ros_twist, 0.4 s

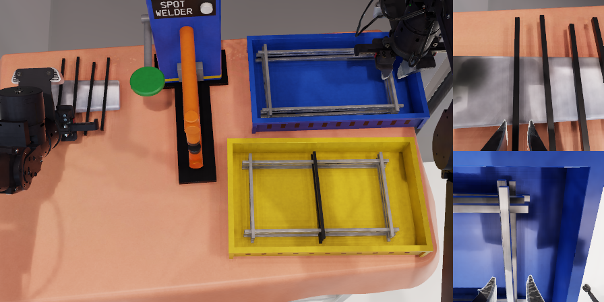R 497 -341 51, -1 1 -100, -4 -100 -1, 22. L 478 251 21, 71 -4 -70, -4 -100 1, 16. Camera 1 -3 868, 41 -4 -91, -8 -100 1

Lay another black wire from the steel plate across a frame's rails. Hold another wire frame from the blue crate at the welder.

right_twist: {linear: {x: -0.001, y: -0.001, z: -0.005}, angular: {x: -0.01, y: 0.01, z: 0.01}}
right_gripper: {position: 0.000}
left_twist: {linear: {x: -0.001, y: 0.000, z: 0.002}, angular: {x: -0.02, y: -0.01, z: 0.00}}
left_gripper: {position: 0.000}
